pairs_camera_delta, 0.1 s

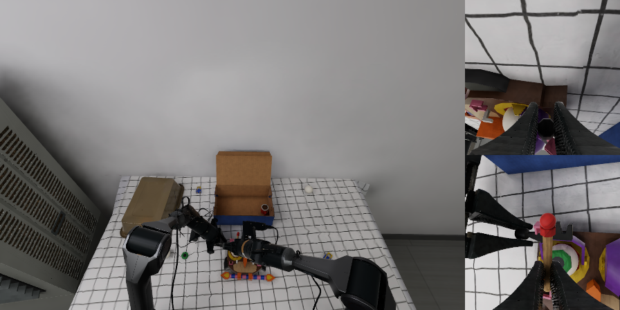R 18 345 819, -29 31 91, 95 18 24, 5. L -37 362 889, 60 64 47, 5 -62 78, 13. Camera 936, 0 -69 -73

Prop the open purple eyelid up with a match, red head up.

R: position x=-18 y=+22 z=-3 rotation rx=+1.6 ry=-3.5 rz=-5.7 grip=-5 | L: position x=+0 y=+0 z=+0 grip=-6
